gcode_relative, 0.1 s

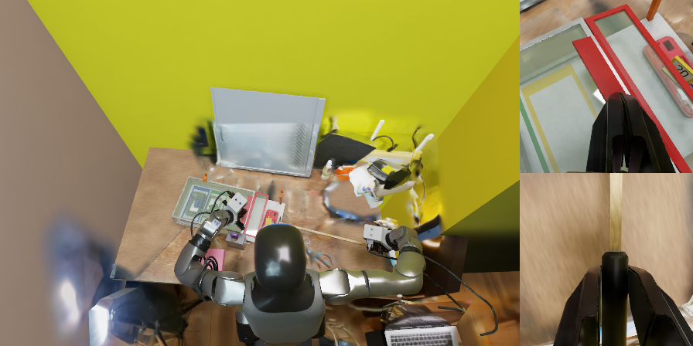R 173 -338 63, 10 34 -94, 95 -32 -1, 18. L 316 110 79, 48 -52 -71, -73 -69 1, 0. Camera -143 41 1156, 50 1 -87, -3 -100 -2

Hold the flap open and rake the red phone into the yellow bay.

T1 G91 G1 X0.0 Y0.0 Z0.0 A0.0 B0.0 C0.0 S0.0
